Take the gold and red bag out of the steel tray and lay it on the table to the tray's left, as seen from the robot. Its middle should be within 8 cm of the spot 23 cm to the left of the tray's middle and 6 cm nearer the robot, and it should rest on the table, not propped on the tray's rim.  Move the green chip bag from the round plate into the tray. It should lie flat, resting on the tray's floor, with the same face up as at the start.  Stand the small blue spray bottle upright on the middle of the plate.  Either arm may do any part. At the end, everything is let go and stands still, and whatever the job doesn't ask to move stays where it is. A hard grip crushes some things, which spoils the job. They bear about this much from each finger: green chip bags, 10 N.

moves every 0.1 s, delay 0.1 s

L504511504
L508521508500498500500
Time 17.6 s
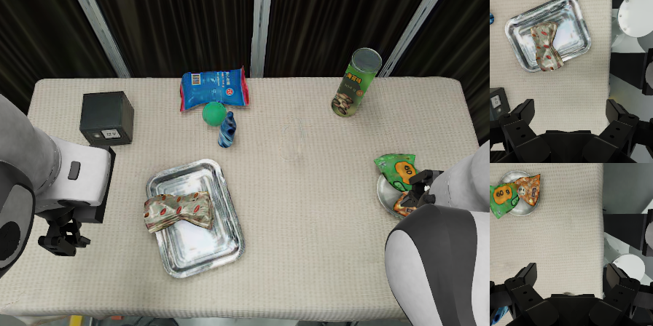C567 R565645284500600501492501400085e556561166 L440644292501600501495501400085e431561173

L512535513
L517546516499497500500
L519549516499496500500
L521550517498496500500
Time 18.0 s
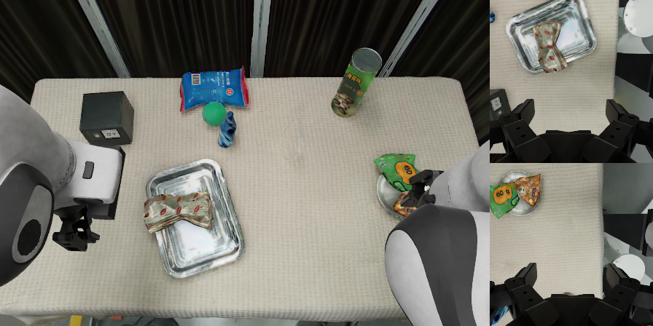C567 R565645284500600501492501400085e556561166 L441651295500600502497502400085e432559177

L522550517498496499500
L521547517499496499500
L521548517499495499500
L521549517499495499500
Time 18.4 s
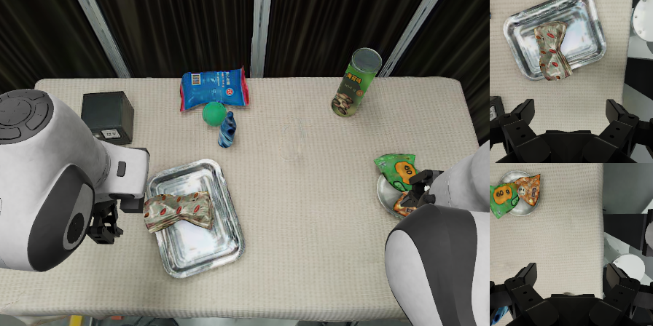C567 R565645284500600501492501400085e556561166 L446663300499600502499502400085e433555189

L521548516499495499500
L521549517499496499500
L522550517499496499500
L521548517499496499500
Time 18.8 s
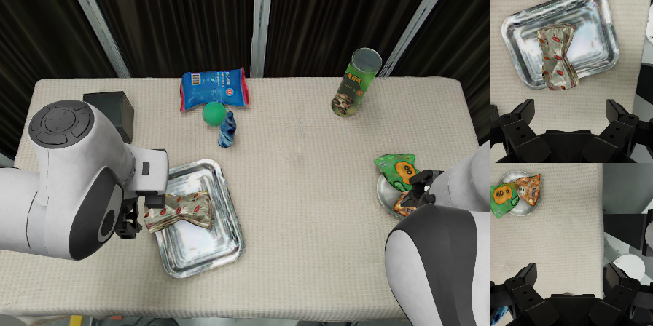C567 R565645284500600501492501400085e556561166 L450676305499600502502502400085e435553202

L521548518499495499500
L521547520499495499500
L520544520499496499500
L516535516499497500500
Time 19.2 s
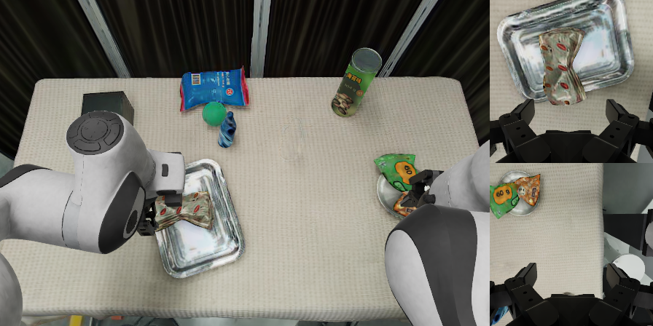C567 R565645284500600501492501400085e556561166 L454688308500600501506501400085e437554216

L514531515
L512526513499498500500
L512524512
L511522511500498501500
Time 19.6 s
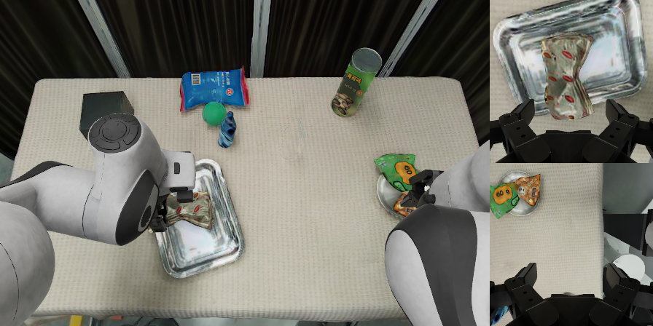C567 R565645284500600501492501400085e556561166 L457696312501600500508500400085e438555227

L510520510
L509517509
L508516508
L508515507
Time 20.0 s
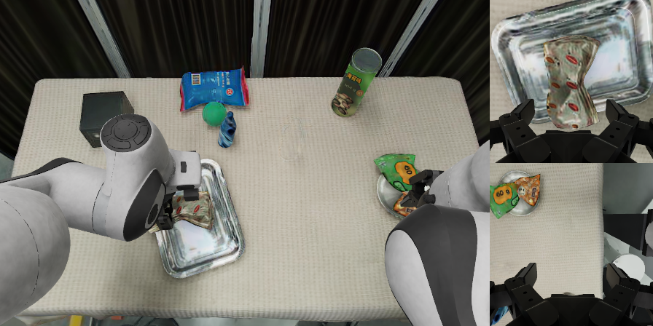C567 R565645284500600501492501400085e556561166 L459700313500600500509500400085e439557233

L507514507500498500500
L507513506
L506511505
L505509504
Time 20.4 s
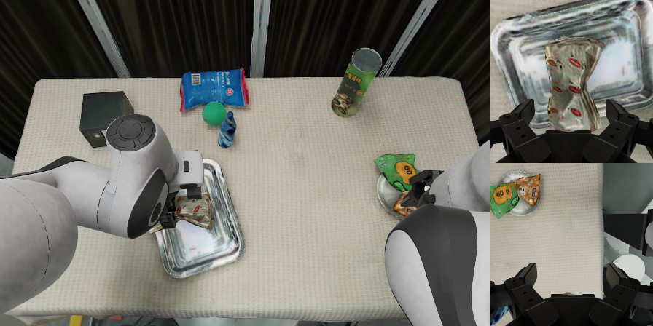C567 R565645284500600501492501400085e556561166 L460703315500600499510499401085e439558236

L505507503
L505506503
L505505503
L504504502
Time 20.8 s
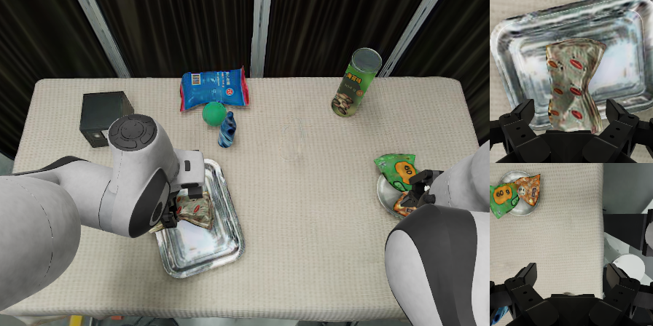C567 R565645284500600501492501400085e556561166 L460704315500600499511499401085e439558237

L503504502
L502503501
L502503501
L502503501
L502503501
L502503501
L502503501
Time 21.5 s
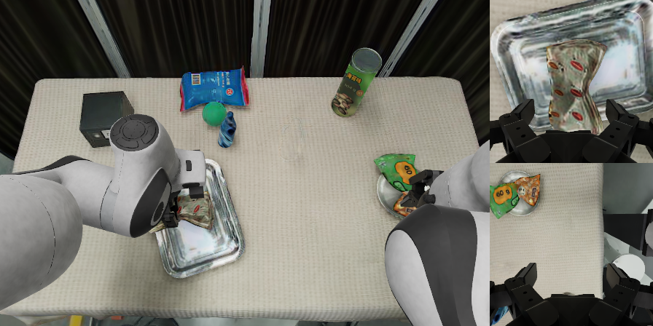C567 R565645284500600501492501400085e556561166 L461704315500600500511500401085e440559238

L502503501
L501502501
hold
hold
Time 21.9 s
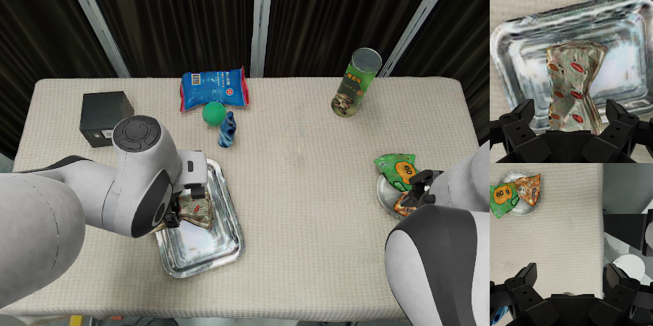C567 R565645284500600501492501400085e556561166 L461705315500600500511500401085e440559239

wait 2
L500510500
L500521501
L500532501
L499540501
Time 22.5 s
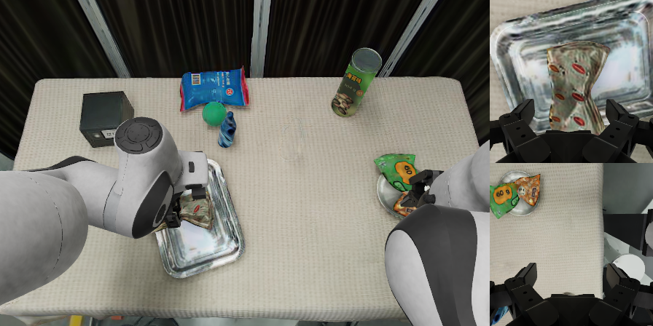C567 R565645284500600501492501400085e556561166 L462707316500600500511500401085e440560241

L498539502500499500500
L498536504
L498527504
L498519504
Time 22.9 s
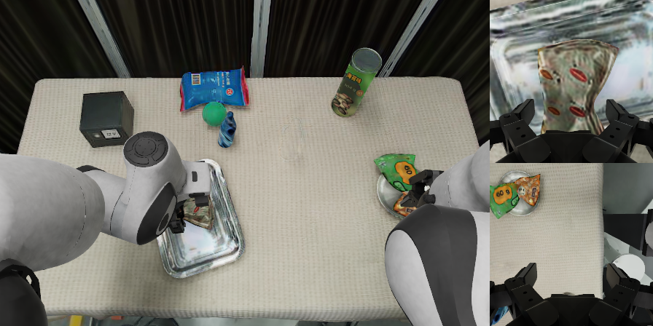C567 R565645284500600501492501400085e556561166 L462718315501600500511500401085e441565250

L498510504500499501460
L497504504500499501460
L497500504500499501460
L496499503500500501460
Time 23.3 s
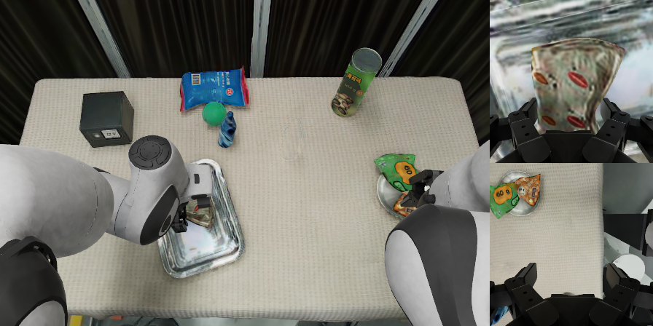C567 R565645284500600501492501400085e556561166 L462722316501600500512500401068e442567254

L495500501500500501460
L495500500500500501460
L495500500500500501460
L496500500500500501460
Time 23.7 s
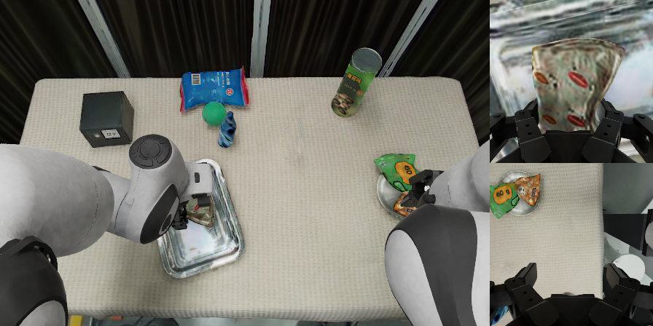C567 R565645284500600501492501400085e556561166 L462721316500600500512500401063e442567254

L496500500
L496500500
L495500500
L495500500
L496492500
L496485500
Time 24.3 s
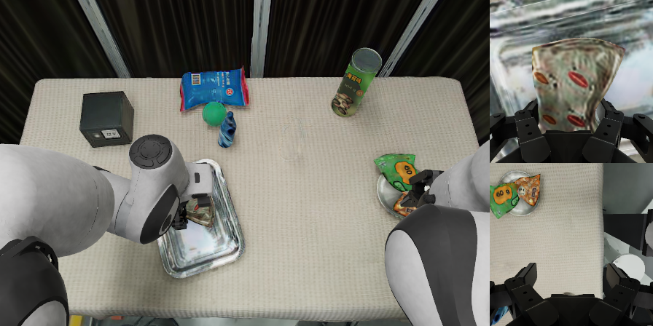C567 R565645284500600501492501400085e556561166 L462721316500600500512500401063e442567253

L496470500
L496456499
L496459498
L497467496
L498479493
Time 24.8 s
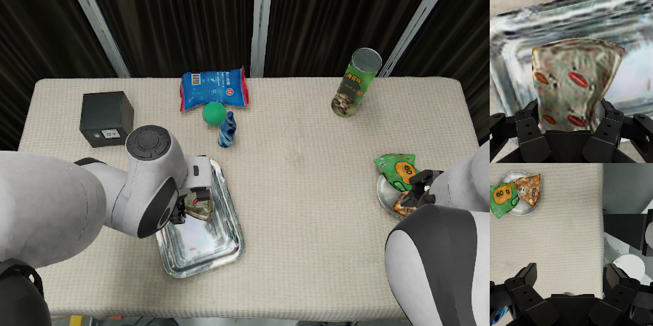C567 R565645284500600501492501400085e556561166 L462714319499600502512502401063e441564249

L498489490
L498494488497499499490
L498495488497499499490
L497494491
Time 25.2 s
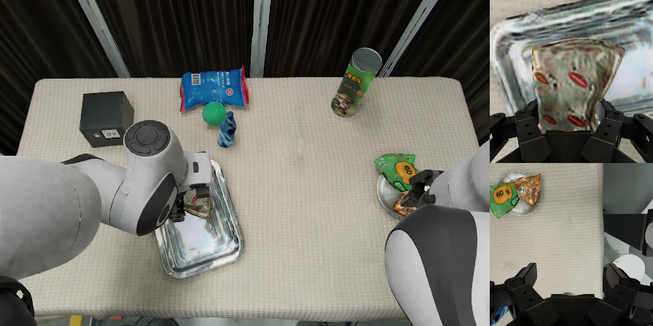C567 R565645284500600501492501400085e556561166 L462712318499600501512501401063e441563246

L497493494
L497493495
L497493495
L498493495
L498493494
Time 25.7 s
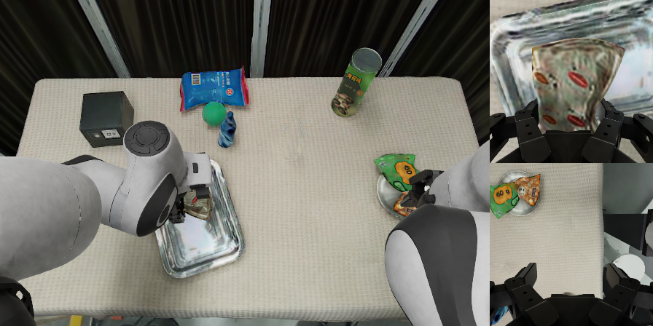C567 R565645284500600501492501400085e556561166 L462712318499600500513500401063e441563246

L498493495
L498494496
L498495496
L498496496
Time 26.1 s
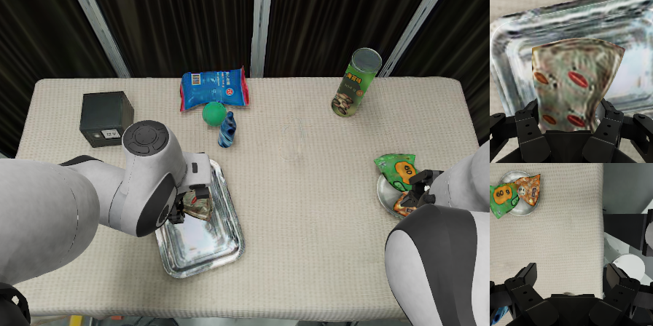C567 R565645284500600501492501400085e556561166 L462711317499600500513500401063e441562245

L498496496
L498496497
L499496497
L499496497
L499496497
L498496497
L498496497
L498496497
L499497498
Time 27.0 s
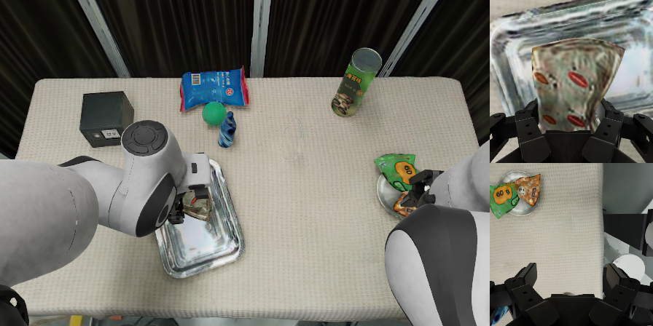C567 R565645284500600501492501400085e556561166 L462711317499600500513500401063e441562245

L499497498
L499497498
L487497494
L475497490
L462496485
L454495483
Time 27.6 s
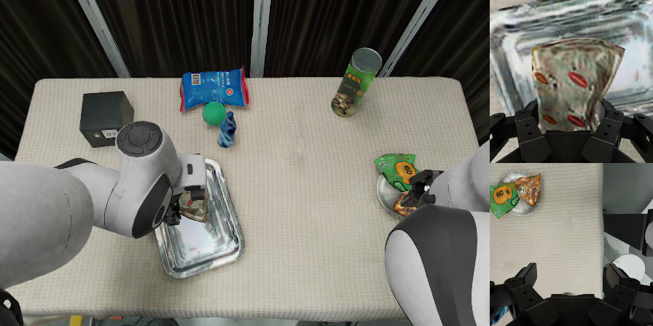C567 R565645284500600501492501400085e556561166 L458711316499600499513499401063e440561244

L452494483
R504505504500495500500 L451494483
R507510508500490500500 L452494484
R510515511500486500500 L454495484
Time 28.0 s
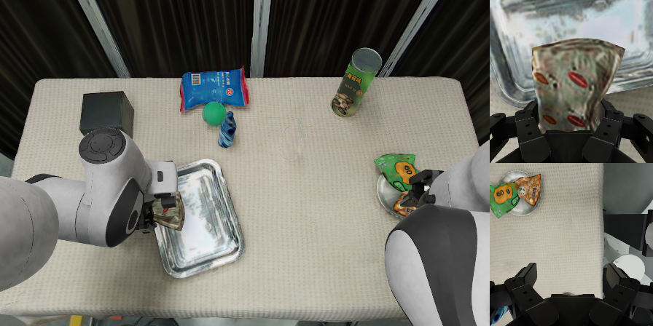C567 R565645285500600501494501400085e556561166 L444710311499600497513498401063e436559240

R514521513499484500500 L454495484503500499490
R515525515499482499500 L454495484503500499490
R515526515499481499500 L455495485
R515527516499479499500 L454498485
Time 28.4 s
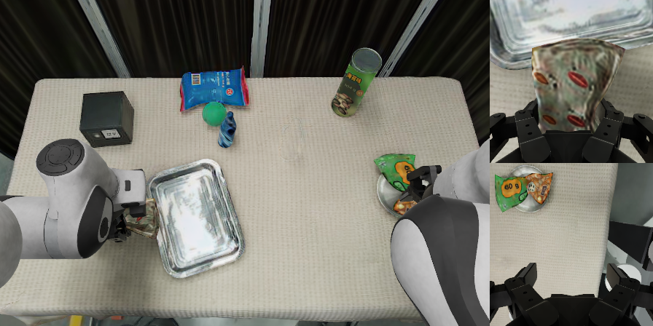C567 R568649288499600502509502400085e557559170 L430710306500600498514498401063e432558237

R515528517499478500500 L454501485
R513525515499480500500 L461502488
R515527517499478499500 L469513490
R517529519499476499500 L477523493
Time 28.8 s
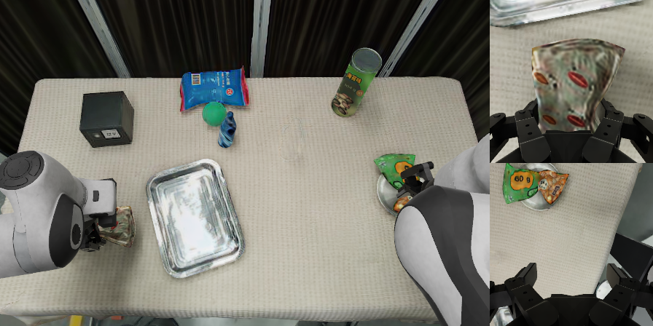C567 R572656292499600502528502404085e560556178 L417710301500600498514498401063e429558235

R519531522499473499500 L486531497
R521532524498472499500 L492537500
R522533526498471499500 L495534502
R523533527498471498500 L497529504
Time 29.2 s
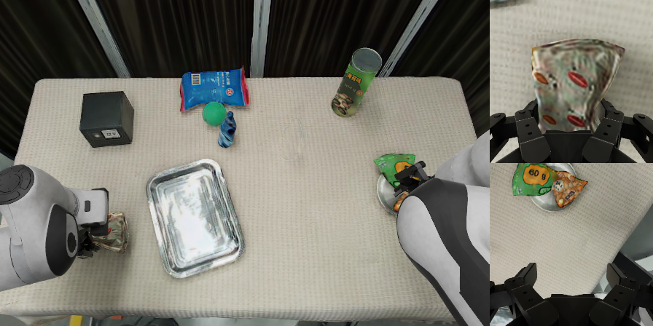C567 R577664297498600502551502414085e563554187 L414716299500600500514499401063e427559239

R523533527499471498500 L497519507
R523533527499471498500 L497512509
R523533527498471498500 L497507510501501500522
R523533527498471498500 L498505509501501500522
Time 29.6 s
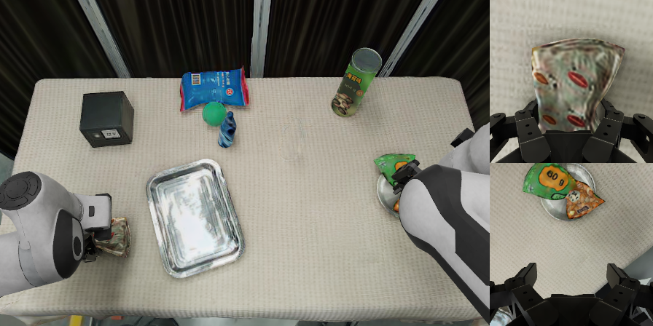C567 R583672303499600502573502432085e564553199 L413721298500600499514499401063e426562245

R522534528498471499500 L498504508501501500522
R521535528499472500500 L498504507501501500516
R521535528499472500500 L498493506501501500507
R521535528499472500500 L498481506
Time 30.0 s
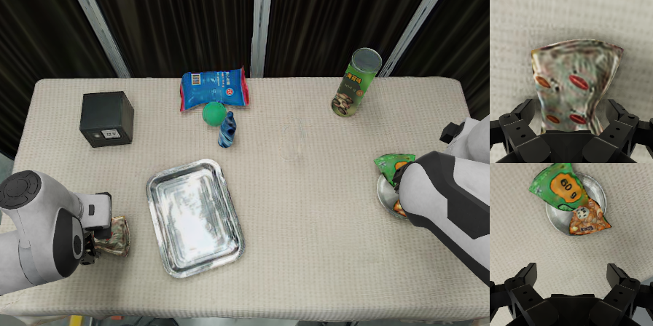C567 R589681309500600501590501456085e565554212 L413721299500600499514499401085e427562244

R519532526499474500500 L498466506
R518530525499476500500 L498453504
R516527522499479499500 L498448503
R517526521499480499500 L498445501
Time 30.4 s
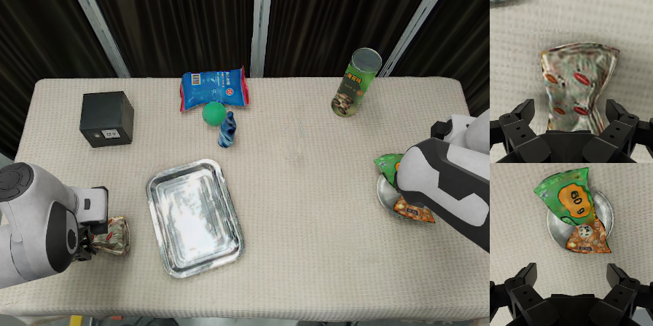C567 R594688315499600500598501480085e564557224 L413713300501600499514499401085e428559237

R517525520499481500500 L498446498
R517524519500483500500 L498451496
R515519515500487500500 L498464495
R512518513500489500500 L498470495
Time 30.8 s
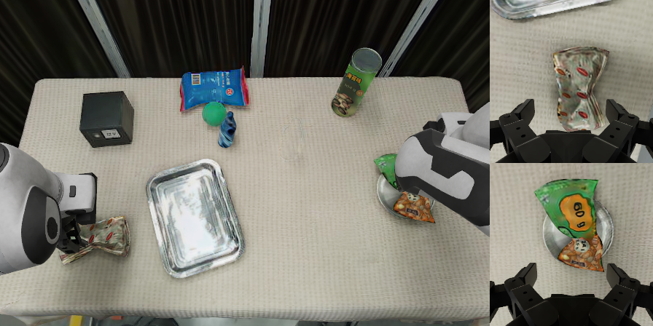C567 R597694319500600500600500498085e564560232 L413699301502600500513500401085e430554222

R509516512500490500500 L498475494
R507515512500491501500 L498478495
R507514511500492501500 L497480496
R507512510500493501500 L497483497
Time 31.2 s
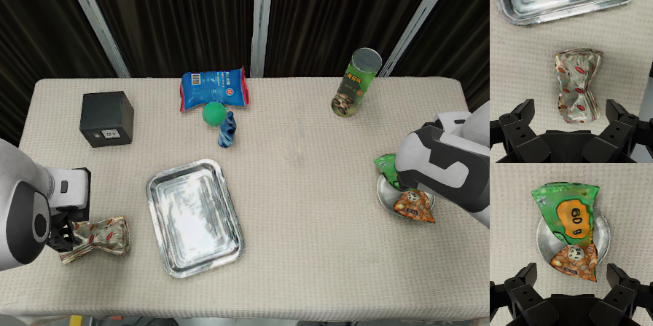C567 R600697322501600500600499508085e564562237 L414691301502600500512500401085e432553214

R506511509500494501500 L496485497
R505511508500495501500 L496487498
R505510508500496501500 L496488498
R505510507500496500500 L496488499
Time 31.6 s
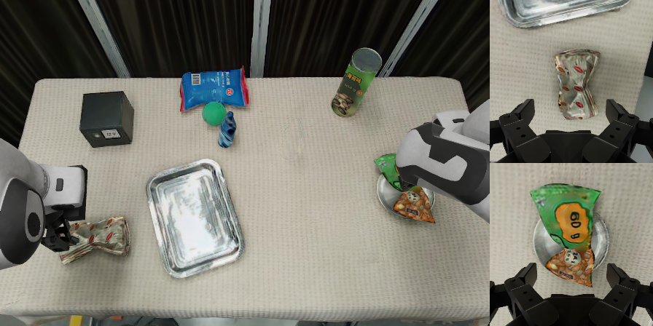C567 R601699323500600499599500514085e565563239 L414687300502600500512500401085e433553210

R505510507500496500500 L495489499
R503509506500497501500 L495491500
R503508505 L495494500
R503507505 L495496500
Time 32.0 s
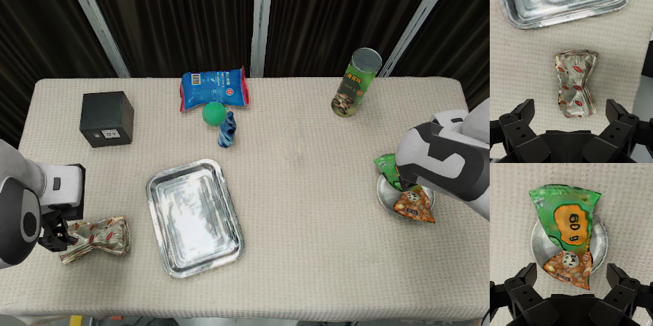C567 R602700324501600499599499517085e565564240 L414685300502600500512500401085e433553207

R502506504 L495497500
R502506504 L495498500
R501506504 L495497500
R501506504 L496497501
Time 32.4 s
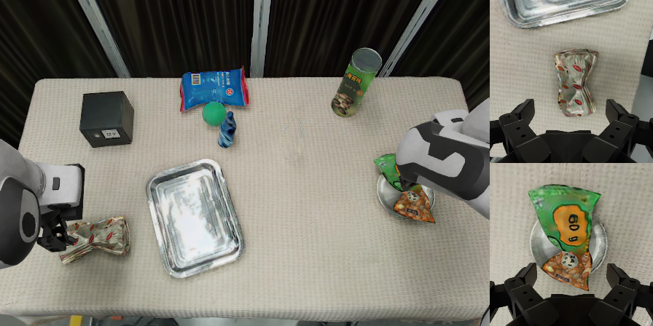C567 R602700324501600499599499517085e565564241 L414685300501600500512500401085e433553207

R501506504 L497498501
R502506503 L497498501
R502505503 L497498501
R502504502 L497498501
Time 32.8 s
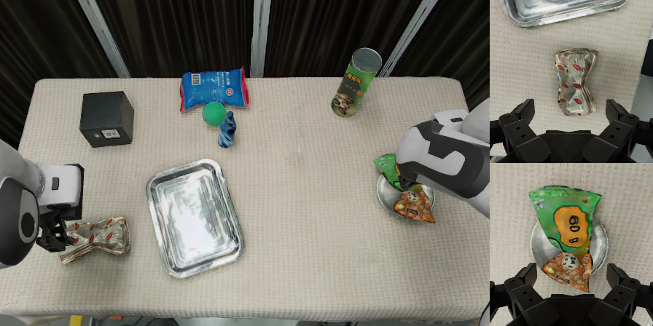C567 R602701324500600499598500517085e565564241 L413685300501600500512500401085e433553206

R501502502 L498498501
R500501502 L499498502
L500499502
L501499502
